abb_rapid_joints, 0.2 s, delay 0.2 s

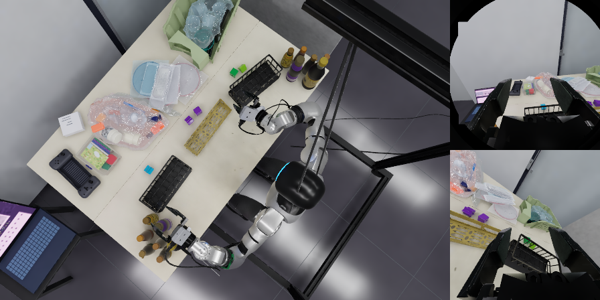R joints -51 -61 23 -37 85 65 -64, 358 -162 216, 97 -9 -23, 6 -81 59, 62. L joints -6 65 60 -19 -58 54 -18, 296 346 331, 100 -1 9, 0 -100 -8, 66. Camera 157 174 1410, 10 -12 -99, -78 -62 0
T_ROB_R: MoveAbsJ [-50.8,-60.6,23.0,-36.5,84.8,65.5,-64.3], vmax, fine, tool0;
T_ROB_R: g_MoveTo 62.0;
T_ROB_L: MoveAbsJ [-6.4,64.6,60.4,-18.5,-58.1,53.8,-18.0], vmax, fine, tool0;
T_ROB_L: g_MoveTo 65.8;

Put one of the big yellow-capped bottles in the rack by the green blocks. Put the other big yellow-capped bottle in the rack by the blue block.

T_ROB_R: MoveAbsJ [-41.7,-73.2,5.4,-35.3,88.2,58.4,-44.6], vmax, fine, tool0;
T_ROB_R: g_MoveTo 63.6;
T_ROB_L: MoveAbsJ [6.6,58.2,73.8,-18.5,-53.8,52.2,-33.3], vmax, fine, tool0;
T_ROB_L: g_MoveTo 66.5;
